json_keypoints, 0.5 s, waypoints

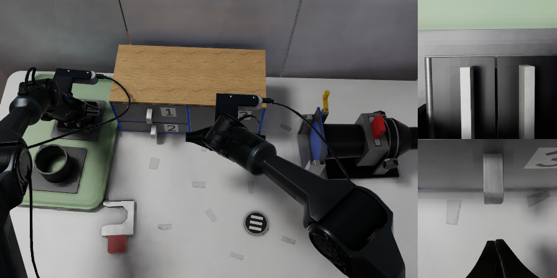R 402 -30 114, 42 -1 -91, -2 -100 0, 0. L 504 347 24, 31 -2 -95, -6 -100 0, 84. Camera -17 -7 956, 44 1 -90, 3 -100 0
{"right": {"points": [352.3, -28.2, 222.6, 402.6, -19.6, 113.5, 402.2, -39.6, 113.6]}, "left": {"points": [466.8, 349.2, 137.7, 500.5, 295.4, 23.4, 507.0, 399.0, 23.7]}}

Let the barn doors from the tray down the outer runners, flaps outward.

{"right": {"points": [340.4, -59.4, 282.8, 394.9, -33.5, 177.6, 397.0, -68.3, 175.9]}, "left": {"points": [465.3, 348.7, 165.3, 500.0, 315.1, 51.1, 504.0, 378.2, 51.2]}}
